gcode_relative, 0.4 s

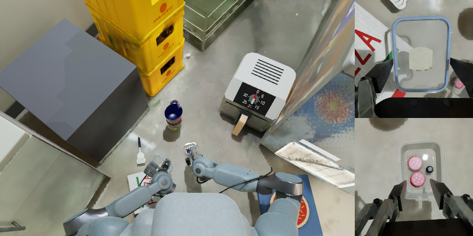R 386 -33 70, 36 12 -93, 31 -95 -1, 43. L 319 135 90, 40 8 -91, 78 -56 29, 91. Camera 74 31 1449, 37 2 -93, 2 -100 -1

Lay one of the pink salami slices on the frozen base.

T1 G91 G1 X-0.8 Y-0.3 Z-15.3 A0.2 B0.0 C12.9 S42.1
T2 G91 G1 X0.0 Y0.0 Z0.0 A0.0 B0.0 C0.0 S50.8
